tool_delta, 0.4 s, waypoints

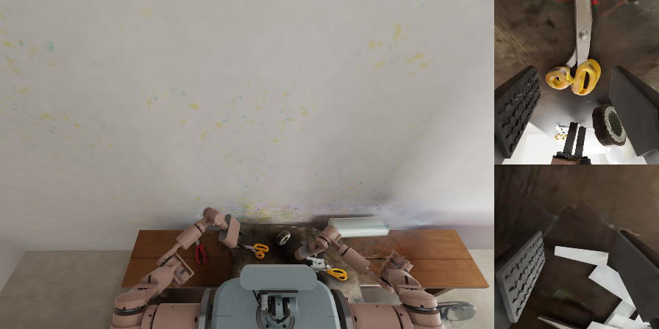R 282 1385 535, -8 97 23, 94 0 34, 51. L -57 1317 581, 49 87 -8, 15 0 99, 51. Camera 1408, -2 75 66, 100 3 0

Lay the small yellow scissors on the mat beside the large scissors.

R503499489500500500501 L500500500500500500501
